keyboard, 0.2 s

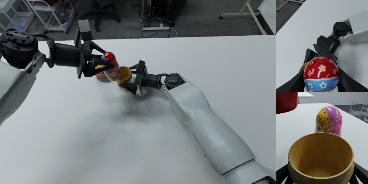R -76 509 321, -96 14 26, 26 -1 97, 73. L -105 342 278, 81 53 26, 31 -1 -95, 45. Camera 559, -3 90 44, 100 3 0

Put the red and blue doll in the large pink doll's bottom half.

R> x41 L> d10 f2 w27 q1 x45
